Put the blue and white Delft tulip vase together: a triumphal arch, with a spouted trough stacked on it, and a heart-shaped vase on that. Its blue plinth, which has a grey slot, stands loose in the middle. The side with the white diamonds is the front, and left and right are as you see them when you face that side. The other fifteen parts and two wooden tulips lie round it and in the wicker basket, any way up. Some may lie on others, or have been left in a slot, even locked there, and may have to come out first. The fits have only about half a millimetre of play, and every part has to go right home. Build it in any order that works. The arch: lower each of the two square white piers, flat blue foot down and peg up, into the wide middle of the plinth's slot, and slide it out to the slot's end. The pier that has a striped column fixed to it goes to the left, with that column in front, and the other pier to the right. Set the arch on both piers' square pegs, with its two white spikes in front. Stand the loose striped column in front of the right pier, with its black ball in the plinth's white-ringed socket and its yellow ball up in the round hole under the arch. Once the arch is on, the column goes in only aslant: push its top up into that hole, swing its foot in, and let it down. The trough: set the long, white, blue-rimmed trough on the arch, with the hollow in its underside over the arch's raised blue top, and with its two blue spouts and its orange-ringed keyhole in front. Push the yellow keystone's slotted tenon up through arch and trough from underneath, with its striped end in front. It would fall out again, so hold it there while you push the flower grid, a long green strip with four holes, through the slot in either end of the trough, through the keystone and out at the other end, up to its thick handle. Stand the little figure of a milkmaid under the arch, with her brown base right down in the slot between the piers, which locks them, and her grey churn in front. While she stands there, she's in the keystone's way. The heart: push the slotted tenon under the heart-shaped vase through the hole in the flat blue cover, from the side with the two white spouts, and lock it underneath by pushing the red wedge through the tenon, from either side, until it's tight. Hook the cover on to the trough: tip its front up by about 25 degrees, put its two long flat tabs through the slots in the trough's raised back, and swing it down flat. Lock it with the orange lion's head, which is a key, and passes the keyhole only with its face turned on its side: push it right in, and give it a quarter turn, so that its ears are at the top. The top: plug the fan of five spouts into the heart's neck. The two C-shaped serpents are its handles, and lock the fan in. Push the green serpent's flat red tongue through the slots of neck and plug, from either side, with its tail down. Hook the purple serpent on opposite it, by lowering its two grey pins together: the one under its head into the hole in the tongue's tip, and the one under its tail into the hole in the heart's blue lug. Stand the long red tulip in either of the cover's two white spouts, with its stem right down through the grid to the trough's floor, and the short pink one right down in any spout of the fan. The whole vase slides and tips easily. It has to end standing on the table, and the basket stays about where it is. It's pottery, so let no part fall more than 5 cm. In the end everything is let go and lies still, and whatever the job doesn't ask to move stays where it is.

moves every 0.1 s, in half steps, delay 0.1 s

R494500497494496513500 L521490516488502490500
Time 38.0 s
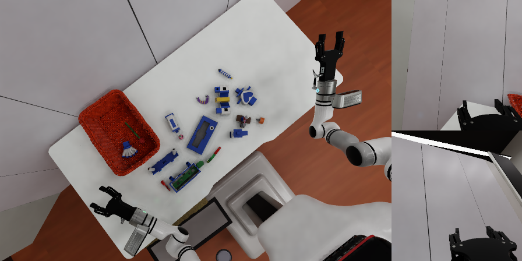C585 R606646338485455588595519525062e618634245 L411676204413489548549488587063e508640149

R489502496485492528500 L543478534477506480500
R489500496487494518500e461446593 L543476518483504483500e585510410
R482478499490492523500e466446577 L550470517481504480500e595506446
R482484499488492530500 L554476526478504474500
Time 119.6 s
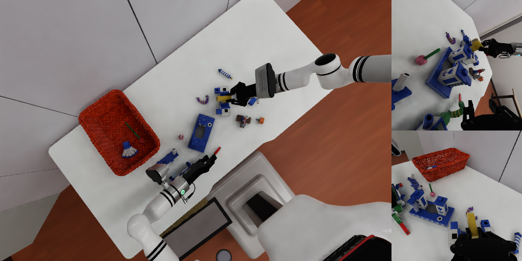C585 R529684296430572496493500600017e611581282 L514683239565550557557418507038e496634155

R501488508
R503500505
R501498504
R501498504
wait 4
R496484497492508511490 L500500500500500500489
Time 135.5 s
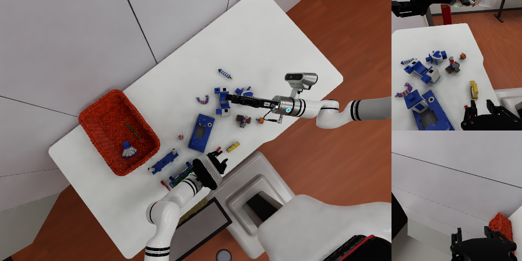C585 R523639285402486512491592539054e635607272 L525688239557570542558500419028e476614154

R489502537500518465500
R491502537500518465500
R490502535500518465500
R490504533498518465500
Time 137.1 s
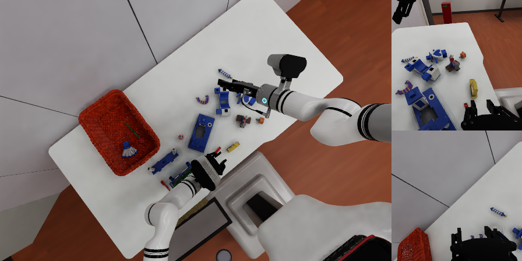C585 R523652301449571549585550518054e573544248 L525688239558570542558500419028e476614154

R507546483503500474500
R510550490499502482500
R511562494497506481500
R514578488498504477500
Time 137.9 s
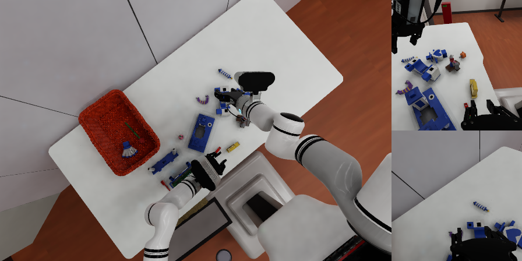C585 R525675298477583551597519512054e558562228 L525688239558570542558500419028e476614154

R516558493499504484500
R513546494499502486500
R511544494498502487500e500532520
R511542494498504489500e502528525
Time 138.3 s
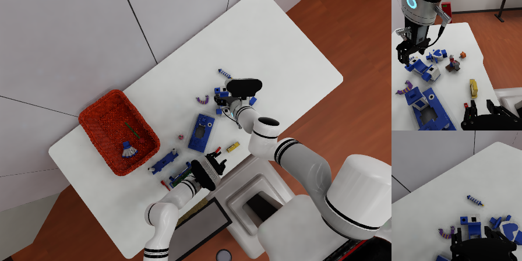C585 R527684297486585551599511509054e556570228 L525688239558570542558500419028e476614154

R511532498498498487500
R507526495497500491500
R507524493499502494500
R507522495499502494500
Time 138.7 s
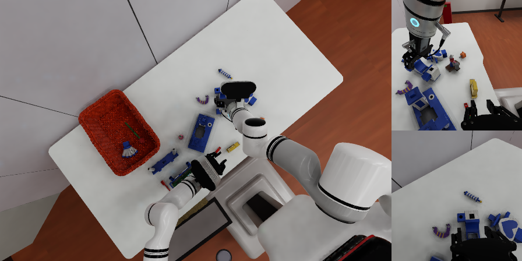C585 R528689297492586550600505508054e556575232 L525688239558570541558500419028e476614154

R507520495
R507520495499500496500
R507520495499502494500e504516521
R505514497e506510521
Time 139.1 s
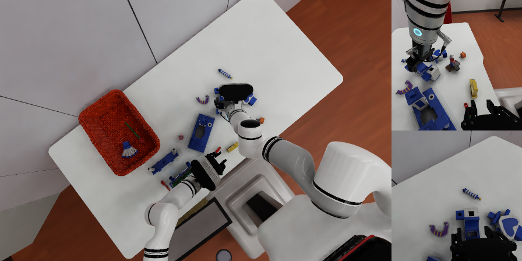C585 R528693296495586550600502507054e557578233 L525688239558570542558500419028e476614154

R504506503
hold
hold
hold
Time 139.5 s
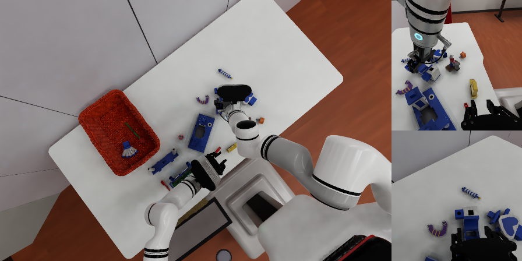C585 R529694296496586550600500507054e557580235 L525688239558570541558500419028e476614154

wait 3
R501512506
R500522512498498500500
R504526511
R504522509
R503514505
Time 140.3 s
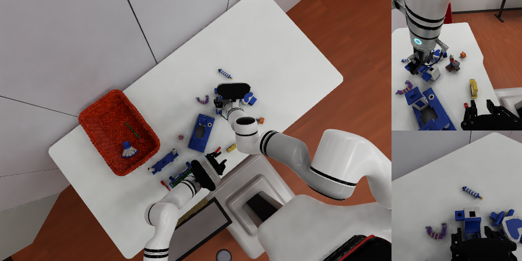C585 R528698298496587549600501507054e558583238 L525688239558570541558500419028e476614154

R503512505
R501512506
R503514505
R501516504
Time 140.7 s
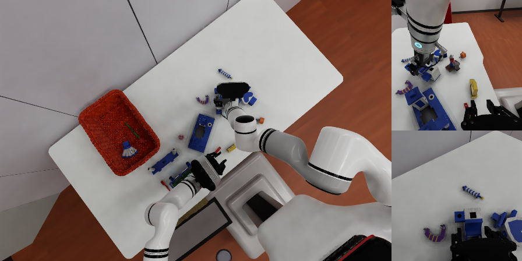C585 R529700300496587549600501507054e559586240 L525688239558570541558500419028e476614154

R501512504e509514518
R502506500e507506516
R503498507
R499498504
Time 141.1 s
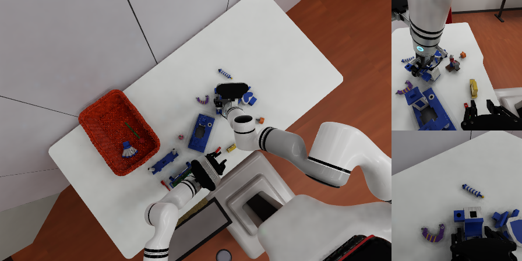C585 R529702300496587549600500508054e560588242 L525688239558570541558500419028e476614154

hold
hold
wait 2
R500500500500500500460
R500500500500500500460
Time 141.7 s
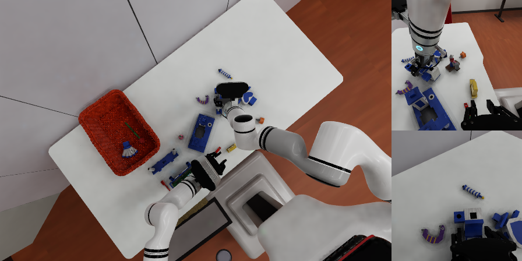C585 R529702300496587549600500508047e561588242 L525688239558570541558500419028e476614154

R500500500500500500460
R500500500500500500465
R500500500500500500465
R500500500500500500465
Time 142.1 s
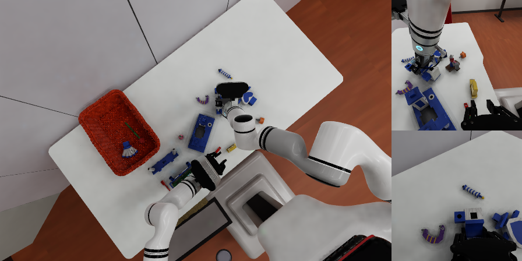C585 R529702300496587549600500508036e560587242 L525688239558570541558500419028e476614154

R500484500
R500466500
R495442505
R491430504
R493454505
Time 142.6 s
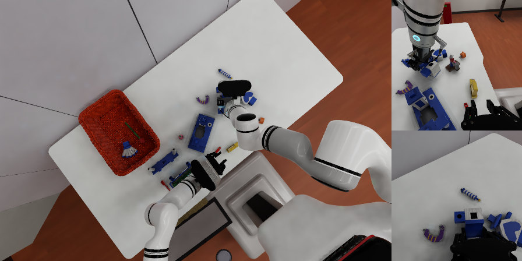C585 R530695300497587549600499507036e559581241 L525688239558570541558500419028e476614154

R493482505
hold
hold
hold
R491470492496498513490 L500500500500500500525
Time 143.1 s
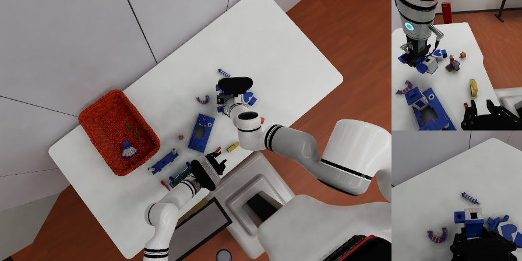C585 R529691300496587549600500508036e559575241 L525688239558570541558500419028e476614153

R484442485491498529490 L500500500500500500525
R475422491490498535490 L494468513514502501515
R474422489488498534490 L485436528530506501500
R476424488487498536490 L480426533536506502500
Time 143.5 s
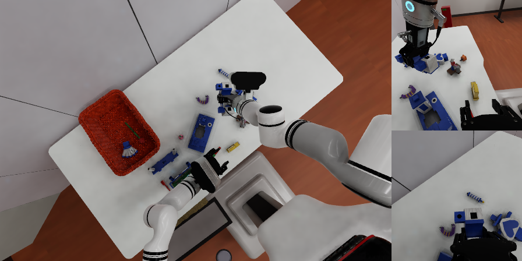C585 R527681297479588542598519508036e561562241 L524683241558567546557507418052e476614152

R478426486487498536490 L483430529536504502500
R479428484486498534490 L484430530536502502500e516524468
R478426486486498534490 L484430530536502502500e521528473
R478426488484498534490 L491432527534504502500
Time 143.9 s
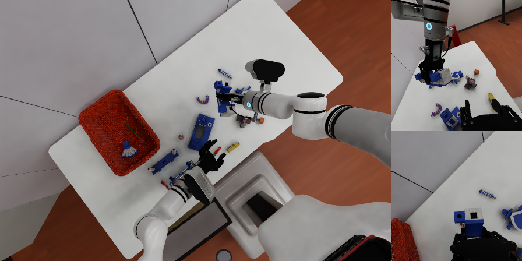C585 R522666293457584533590544507036e568548246 L520667248558554561553532421053e477616145

R482428487482498531490 L489428528534502502500
R482426489482498533490 L486428530536500504500
R484428489482498533490 L488428530536500504500
R486430489482498531490 L488426530536498504500e528534501
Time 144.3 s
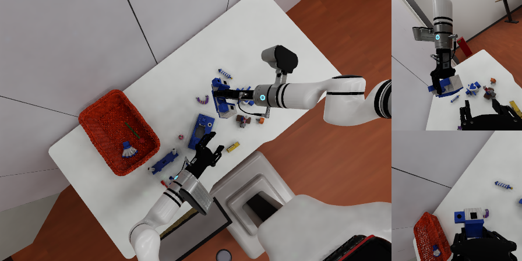C585 R518651289437575521577564502036e584540257 L516652254557538572549554432053e480620143

R486428489480496531490e610496565 L488426532535498506500e531536506
R484428489480496531490e613508561 L492432531535498506500
R491430503481498529490 L490428531535496506500
R493434495479496527490 L486428532535494506500
